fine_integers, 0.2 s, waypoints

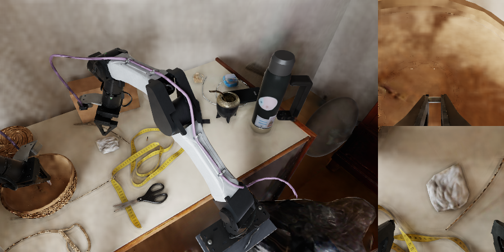R 481 -42 119, 8 34 -94, 88 -46 -9, 89. L 415 193 60, 11 -41 -91, -44 -84 32, 11. Camera -137 16 712, 57 -36 -74, -52 -85 1
48111,-4246,11851,-24548,-14638,-3607,8935,41480,19323,6040,26805,-5856,2846,1076

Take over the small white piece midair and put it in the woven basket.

48295,-4205,9020,-23366,-18158,-2835,8960,39951,19088,5274,26696,-5790,2114,692
